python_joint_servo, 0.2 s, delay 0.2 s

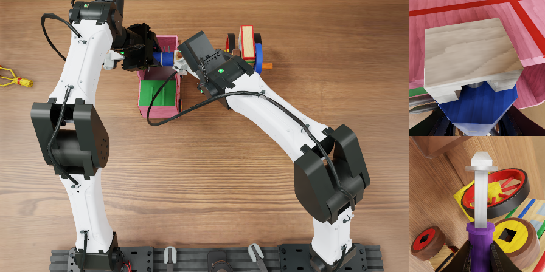R joints 37 116 96 -41 27 -31, 443 -23 153, 61 -13 -78, 67 -45 59, 15. L joints -4 131 121 -68 30 -92, 485 137 143, 16 -51 -85, 98 -3 20, 34. Camera 20 23 905, 32 0 -95, -2 -100 -1
right.servo_j([0.646, 2.027, 1.669, -0.724, 0.478, -0.544])
right.gripper.move(0.015)
left.servo_j([-0.075, 2.284, 2.103, -1.178, 0.518, -1.609])
left.gripper.move(0.034)

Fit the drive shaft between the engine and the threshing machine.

right.servo_j([0.652, 2.029, 1.662, -0.716, 0.468, -0.558])
right.gripper.move(0.000)
left.gripper.move(0.000)
